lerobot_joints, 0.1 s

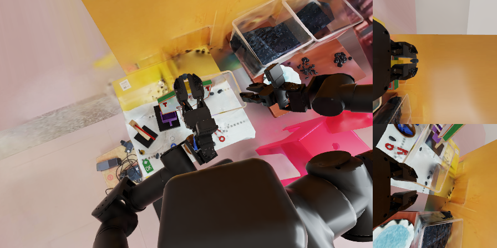R joints 159 -73 -116 -130 -87 1 -14, 359 -383 159, 62 16 -77, 26 -97 0, 29. L joints -30 16 -74 -126 24 22 71, 423 -107 383, 98 -19 11, -19 -98 0, 16. Camera 158 26 900, 24 -13 -96, -45 -89 1
{"right_j1.pos": 159.4, "right_j2.pos": -72.7, "right_j3.pos": -116.5, "right_j4.pos": -130.1, "right_j5.pos": -86.9, "right_j6.pos": 0.8, "right_j7.pos": -14.5, "right_grip.pos": 35, "left_j1.pos": -29.7, "left_j2.pos": 16.4, "left_j3.pos": -73.6, "left_j4.pos": -126.2, "left_j5.pos": 23.8, "left_j6.pos": 22.2, "left_j7.pos": 70.9, "left_grip.pos": 19}

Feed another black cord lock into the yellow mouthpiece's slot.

{"right_j1.pos": 159.4, "right_j2.pos": -72.7, "right_j3.pos": -116.5, "right_j4.pos": -130.1, "right_j5.pos": -86.9, "right_j6.pos": 0.8, "right_j7.pos": -14.5, "right_grip.pos": 37, "left_j1.pos": -28.8, "left_j2.pos": 15.9, "left_j3.pos": -76.4, "left_j4.pos": -122.4, "left_j5.pos": 20.0, "left_j6.pos": 17.8, "left_j7.pos": 70.8, "left_grip.pos": 0}
